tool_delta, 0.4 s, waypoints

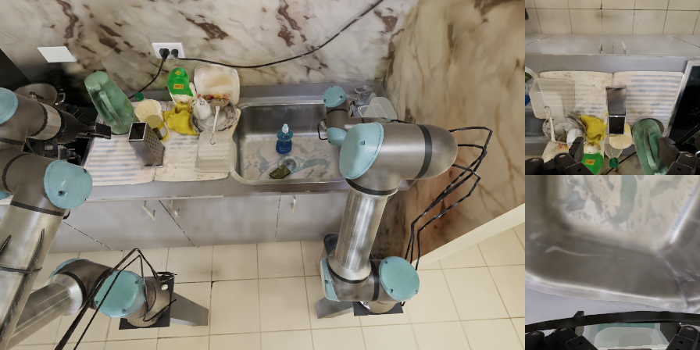R 380 954 780, 46 86 23, -31 -9 95, 87. L -471 607 477, -2 88 48, -100 0 -5, 88. Camera 1257, -1 86 50, 100 1 0

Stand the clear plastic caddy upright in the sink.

R415409513500500511501
